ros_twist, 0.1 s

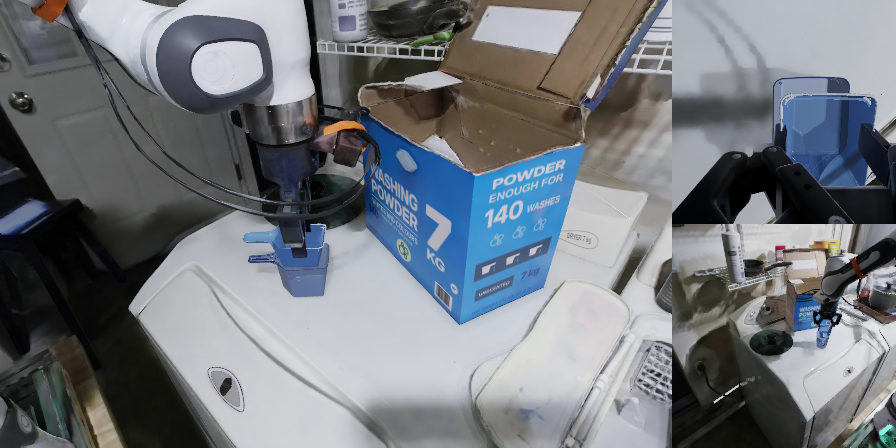R 448 -64 102, -1 0 -100, -70 -71 1, 57. Camera 197 -455 441, 52 64 -57, 73 -68 -9

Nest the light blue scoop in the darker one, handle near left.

twist: {linear: {x: 0.006, y: -0.002, z: -0.022}, angular: {x: 0.00, y: 0.00, z: 0.00}}
gripper: {position: 0.017}
